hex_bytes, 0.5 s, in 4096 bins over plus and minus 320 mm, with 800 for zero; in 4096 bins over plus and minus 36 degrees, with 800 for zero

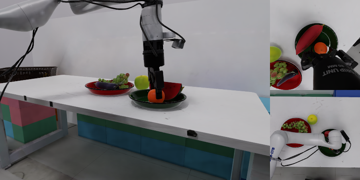R 82 169 654, 9 100 2, 10 1 -99, 84. Camera 203, 0 22 98, 100 0 0

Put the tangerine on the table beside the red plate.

80380281D800800800000
